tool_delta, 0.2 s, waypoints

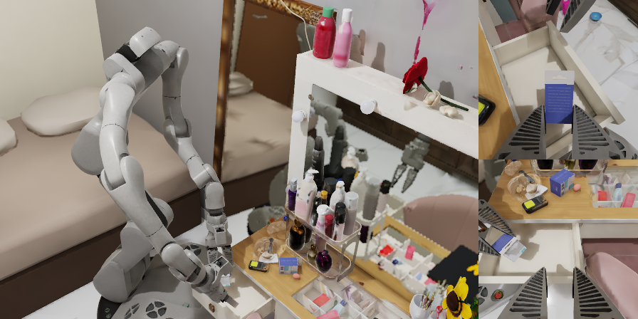R -33 1423 1200, 38 86 33, 65 0 -76, 49. L -67 1475 1371, 9 90 -42, -98 0 -20, 51. Camera 1579, 0 56 83, 100 0 0

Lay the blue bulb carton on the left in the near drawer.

R516520496500499501501 L494501521499497500498
